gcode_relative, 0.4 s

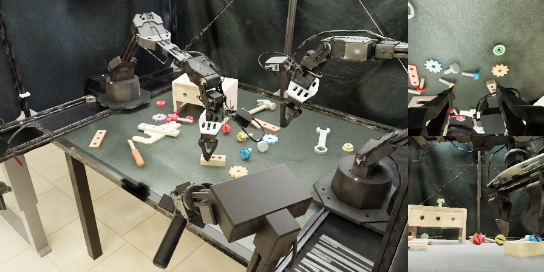R -3 -248 166, -5 36 -93, -98 -20 -3, 57. L -110 -65 40, 0 -1 -100, 83 56 0, 54. Camera -792 -642 604, 65 57 -50, 65 -76 -1

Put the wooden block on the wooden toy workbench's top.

T1 G91 G1 X0.0 Y0.0 Z0.0 A0.0 B0.0 C0.0 S58.0
T2 G91 G1 X1.4 Y0.2 Z-8.1 A0.0 B0.0 C0.0 S55.1
